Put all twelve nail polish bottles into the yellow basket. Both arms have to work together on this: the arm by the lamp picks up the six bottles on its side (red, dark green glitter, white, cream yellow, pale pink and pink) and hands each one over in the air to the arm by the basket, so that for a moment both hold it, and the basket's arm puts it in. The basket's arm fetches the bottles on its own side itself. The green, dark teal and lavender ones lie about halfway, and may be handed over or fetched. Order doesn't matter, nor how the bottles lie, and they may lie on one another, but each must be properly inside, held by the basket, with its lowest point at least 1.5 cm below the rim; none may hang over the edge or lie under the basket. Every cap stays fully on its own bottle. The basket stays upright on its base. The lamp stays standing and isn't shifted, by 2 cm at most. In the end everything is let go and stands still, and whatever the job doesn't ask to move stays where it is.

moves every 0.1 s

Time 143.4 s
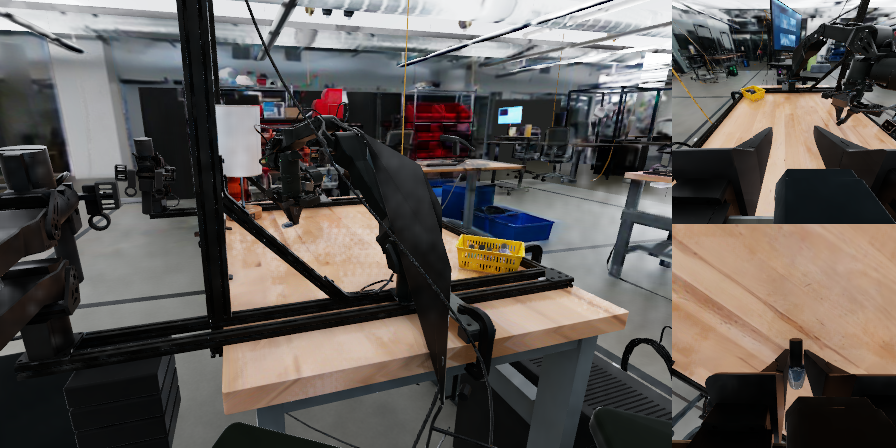C517 R470571508502599512578506438015 L505533569526525407404500473045

R503494497
R501498498
hold
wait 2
R506497498
R510494495
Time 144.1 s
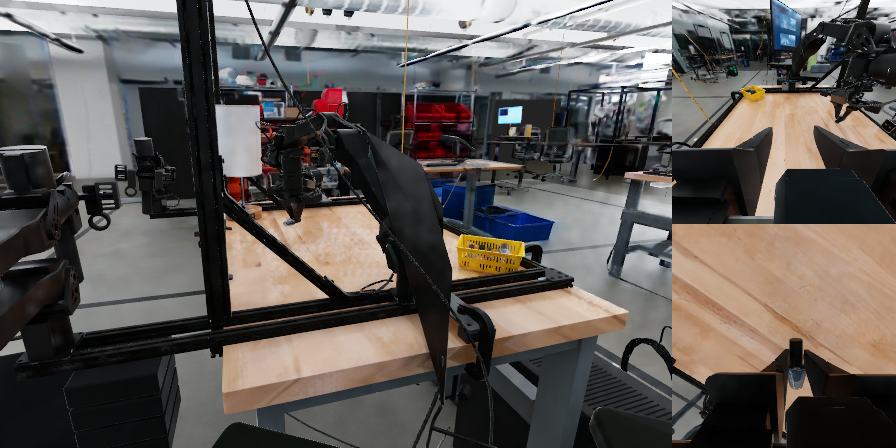C517 R472570507503599512578505438015 L505533569526525407404500473045

R525490489500499499490
R537487484500498499490
R553486478499497498490
R563486474499496498490
R568488471499496499490
